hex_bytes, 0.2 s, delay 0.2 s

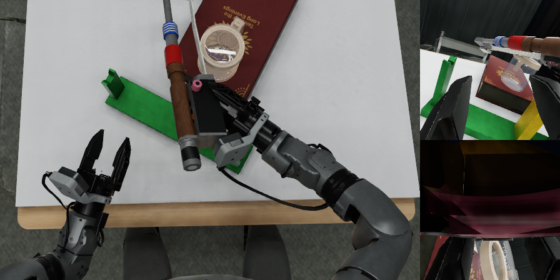R -3 762 217, -81 -1 59, 27 -90 34, 40. L -165 792 147, 32 -11 94, 85 -41 -33, 52. Camera 952, 0 98 18, 100 0 0

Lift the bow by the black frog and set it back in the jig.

8737FE79A800800800FFF8008008008008008005F6
